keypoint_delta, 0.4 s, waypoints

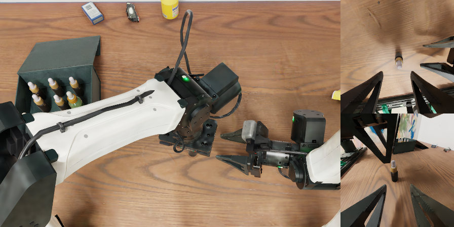R 92 655 232, -94 25 25, 26 2 96, 49. L 12 612 229, 5 99 10, 96 -2 -29, 56. Camera 711, -5 90 44, 100 5 0

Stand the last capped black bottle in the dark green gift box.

R507493496499501507508502514 L507500500502500515491497510
